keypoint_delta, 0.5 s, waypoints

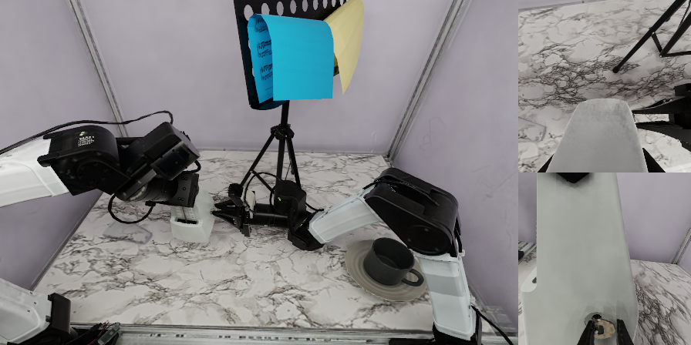R -95 480 430, -99 2 15, 14 -20 97, 19. L -161 377 399, 11 71 69, 98 2 -17, 58. Camera 633, 1 64 77, 100 -2 0

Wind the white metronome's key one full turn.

R498507499504477524497523474 L502502501457500507536501492
